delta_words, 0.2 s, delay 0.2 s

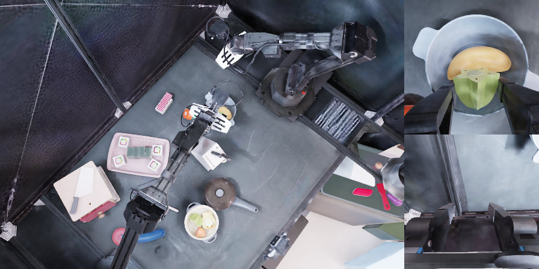R 72 1170 635, -30 91 27, -69 -1 -73, 49. L 40 1241 444, 28 81 51, 87 1 -49, 42. Camera 1301, -1 96 28, 100 1 0

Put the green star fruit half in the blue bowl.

R right 0 tipaway 0 open 1 L left 2 down 19 tipnear 1 open 13
